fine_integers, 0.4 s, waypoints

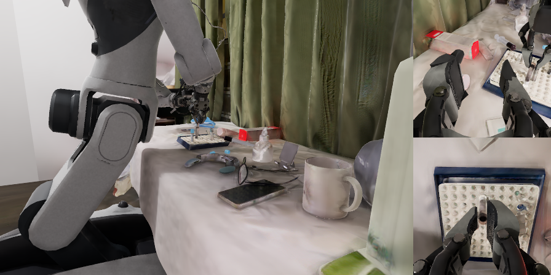R 263 129 92, -1 36 -93, 100 0 -1, 10. L 316 260 167, 44 -90 0, -90 -44 2, 38. Camera -143 -942 259, 38 90 -21, 92 -39 0
26270,12935,9214,-20154,-20129,-3727,1027,31623,25978,16695,15443,-9419,15234,3791

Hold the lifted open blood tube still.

28618,12648,17603,-20290,-19836,-4023,0,30151,21926,16739,16891,-8480,16203,3825
